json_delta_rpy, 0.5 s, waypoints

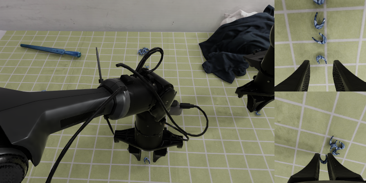R 408 -300 35, -3 0 -100, 21 -98 -1, 12. L 269 -3 28, -2 1 -100, -10 -99 -1, 29. Camera 11 18 525, 68 0 -73, 0 -100 -1

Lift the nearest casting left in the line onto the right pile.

{"right": {"position": {"x": 1.8, "y": -5.8, "z": -10.0}, "rotation": {"roll": -0.5, "pitch": -0.1, "yaw": -0.5}, "grip": 0.00}, "left": {"position": {"x": -2.6, "y": 1.3, "z": -22.6}, "rotation": {"roll": 0.0, "pitch": 0.0, "yaw": -0.1}}}
